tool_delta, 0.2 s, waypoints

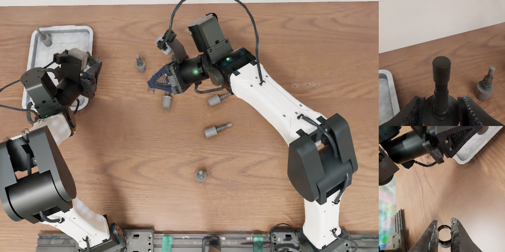R -101 688 345, -88 47 -5, 32 67 67, 14. L -282 757 440, 38 31 87, 91 4 -41, 26. Camera 888, -2 95 32, 100 2 0

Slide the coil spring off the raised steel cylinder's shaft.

R521510538510502545486 L488405508533497486474
